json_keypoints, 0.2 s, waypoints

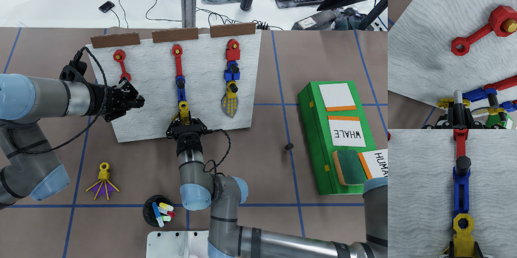R 501 4 110, 92 10 -38, 11 -99 1, 30. L 488 136 244, 37 -51 -78, 51 -59 63, 21. Camera 199 -14 797, 34 -2 -94, -1 -100 2
{"right": {"points": [390.4, -8.1, 155.7, 497.7, 29.1, 109.7, 503.5, -20.6, 110.1]}, "left": {"points": [444.3, 198.0, 336.7, 498.6, 124.3, 256.5, 477.9, 148.3, 230.8]}}

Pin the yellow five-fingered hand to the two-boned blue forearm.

{"right": {"points": [393.0, -5.6, 155.2, 501.3, 23.9, 109.3, 505.2, -10.0, 109.5]}, "left": {"points": [444.3, 126.8, 321.9, 494.6, 57.8, 236.7, 481.9, 72.5, 220.9]}}
